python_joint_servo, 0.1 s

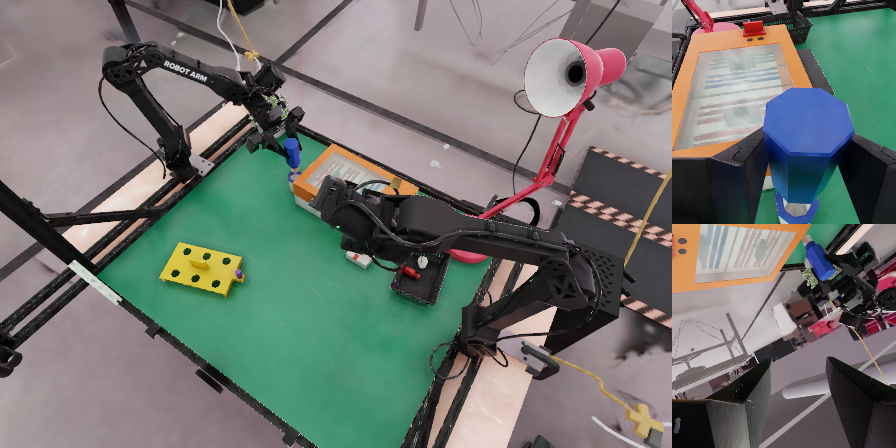R joints 22 77 79 -53 55 -106, 21 -121 336, 63 64 -44, -47 76 44, 34. L joints 52 80 41 -13 52 47, 160 159 162, -19 -87 -47, -97 23 -4, 38. Camera -389 -344 914, 46 31 -83, 55 -83 0
right.servo_j([0.384, 1.343, 1.385, -0.923, 0.959, -1.844])
right.gripper.move(0.034)
left.servo_j([0.911, 1.397, 0.722, -0.230, 0.908, 0.829])
left.gripper.move(0.038)

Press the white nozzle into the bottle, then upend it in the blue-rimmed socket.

left.servo_j([0.919, 1.413, 0.713, -0.216, 0.918, 0.833])
left.gripper.move(0.000)
